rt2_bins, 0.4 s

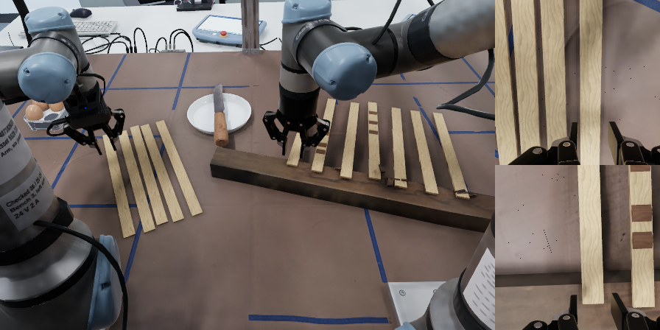R 400 -91 84, 0 0 -100, -27 -96 0, 36. L 453 358 52, 0 0 -100, -42 91 0, 30. Camera -149 -14 601, 70 3 -71, 2 -100 -3

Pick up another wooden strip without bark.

0 130 127 112 128 128 128 150 127 128 138 128 128 139 161
